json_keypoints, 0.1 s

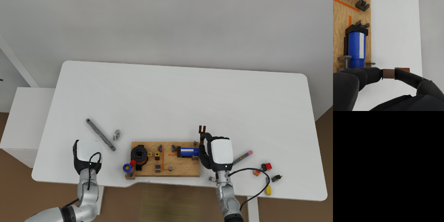R 407 -169 124, 68 41 -61, 68 -4 73, 17, tips -11 95 189, -10 128 191, -17 98 120, -37 101 116, -58 103 121. L 335 250 168, 34 36 -87, 94 -17 29, 49, tips -6 72 201, -4 135 206, 5 92 124, 26 97 121, 46 101 126. Camera -3 -30 1193, 45 0 -89, 0 -100 0
{"right": {"points": [325.9, -219.0, 197.5, 394.3, -168.5, 110.8, 419.6, -169.9, 137.9], "thumb": [-10.9, 95.3, 188.5], "index": [-10.3, 127.5, 191.1], "middle": [-16.9, 97.9, 120.2], "ring": [-37.5, 100.9, 116.2], "little": [-57.9, 102.8, 120.6]}, "left": {"points": [294.3, 206.8, 272.4, 366.9, 244.6, 178.1, 302.3, 256.3, 158.1], "thumb": [-5.6, 71.6, 201.3], "index": [-4.3, 135.2, 206.0], "middle": [5.2, 91.9, 124.4], "ring": [25.5, 97.4, 121.3], "little": [45.5, 100.6, 125.9]}}

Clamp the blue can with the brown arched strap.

{"right": {"points": [316.1, -214.0, 202.1, 388.8, -156.3, 125.4, 401.9, -156.4, 140.4]}, "left": {"points": [294.5, 206.9, 272.5, 369.1, 244.3, 178.8, 300.2, 256.8, 157.5], "index": [-4.3, 134.6, 205.8]}}
